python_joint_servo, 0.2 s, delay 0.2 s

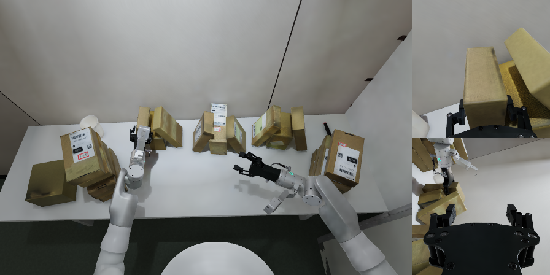R joints 25 57 -33 -104 -8 -39 10, 439 -81 280, 35 93 11, 20 -19 96, 70. L joints -21 28 13 -90 -14 33 9, 651 338 149, 96 12 -24, 3 -94 -34, 60. Camera 105 -3 1030, 50 5 -87, 2 -100 -4
right.servo_j([0.430, 0.989, -0.576, -1.816, -0.144, -0.677, 0.176])
right.gripper.move(0.070)
left.servo_j([-0.362, 0.485, 0.233, -1.575, -0.241, 0.582, 0.153])
left.gripper.move(0.060)

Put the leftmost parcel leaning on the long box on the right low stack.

right.servo_j([0.160, 0.922, -0.529, -1.939, -0.555, -0.413, -0.178])
left.servo_j([-0.363, 0.483, 0.235, -1.573, -0.237, 0.580, 0.156])
left.gripper.move(0.003)
